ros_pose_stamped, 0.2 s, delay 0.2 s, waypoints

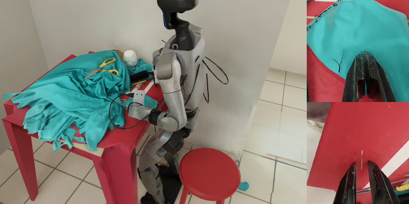R 158 -164 12, 0 -1 -100, 88 48 0, 14. L 158 49 10, 25 -73 -63, -95 -31 -2, 0. Camera -277 880 848, 31 -70 -64, -91 -41 0
right_pose: {position: {x: 0.1584, y: -0.1637, z: 0.0116}, orientation: {x: 0.511, y: 0.860, z: -0.003, w: 0.005}}
right_gripper: {position: 0.0137}
left_pose: {position: {x: 0.1581, y: 0.0488, z: 0.0099}, orientation: {x: 0.730, y: -0.532, z: 0.351, w: 0.245}}
left_gripper: {position: 0.0000}

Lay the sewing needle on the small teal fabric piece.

right_pose: {position: {x: 0.1588, y: -0.1647, z: 0.0108}, orientation: {x: 0.513, y: 0.858, z: -0.005, w: 0.001}}
right_gripper: {position: 0.0108}
left_pose: {position: {x: 0.1577, y: 0.0481, z: 0.0097}, orientation: {x: 0.731, y: -0.532, z: 0.350, w: 0.246}}
